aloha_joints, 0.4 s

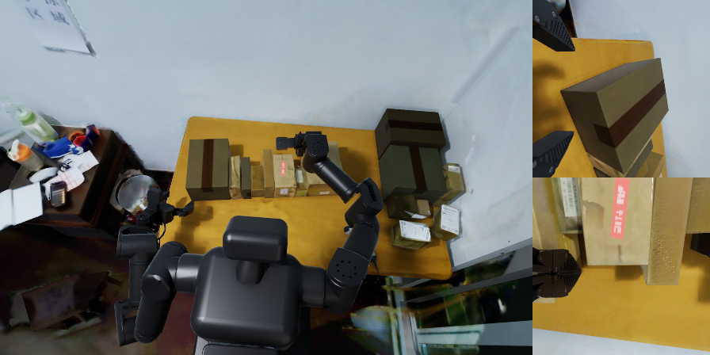R joints -68 -30 70 -78 21 38 73, 647 -144 112, 34 5 -94, 93 13 34, 0. L joints 30 17 37 -149 14 63 -37, 368 341 113, 76 -22 -61, -27 -96 1, 108. Camera -137 -35 1259, 48 2 -88, 9 -100 2
[0.527, 0.296, 0.644, -2.598, 0.244, 1.105, -0.651, 1.00, -1.192, -0.521, 1.213, -1.368, 0.374, 0.667, 1.276, 0.00]

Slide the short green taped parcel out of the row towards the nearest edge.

[0.527, 0.296, 0.644, -2.598, 0.244, 1.105, -0.651, 1.00, -1.119, -0.494, 1.216, -1.301, 0.376, 0.628, 1.195, 0.00]
